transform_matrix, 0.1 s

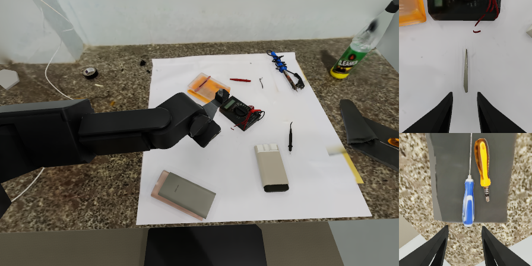R 387 -673 85, 12 16 -98, 82 -58 0, 44. L 474 9 73, 26 -27 -93, -73 -68 0, 31. Base. Camera 219 26 516, 50 0 -87, 0 -100 0
right matrix: 0.567 0.816 0.116 0.387 0.799 -0.579 0.163 -0.673 0.201 0.000 -0.980 0.085; gripper: 0.044
left matrix: 0.633 -0.730 0.257 0.474 -0.678 -0.683 -0.271 0.009 0.373 -0.003 -0.928 0.073; gripper: 0.031
base: 0.000 0.000 0.000

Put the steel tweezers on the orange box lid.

right matrix: 0.566 0.816 0.119 0.388 0.799 -0.578 0.164 -0.673 0.203 0.003 -0.979 0.086; gripper: 0.045
left matrix: 0.627 -0.732 0.266 0.476 -0.676 -0.682 -0.280 0.007 0.387 -0.004 -0.922 0.072; gripper: 0.032
base: 0.000 0.000 0.001
